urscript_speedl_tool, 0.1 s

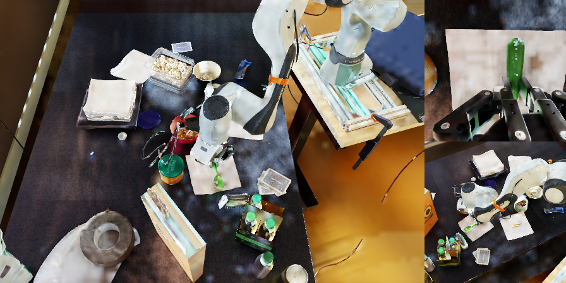R 14 985 549, -2 100 8, 97 0 23, 18. Camera 1016, 1 84 54, 100 -1 0

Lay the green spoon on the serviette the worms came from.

speedl(in_tool([0.000, 0.001, 0.010, 0.00, 0.00, 0.00]), a=5)
rq_move(255)
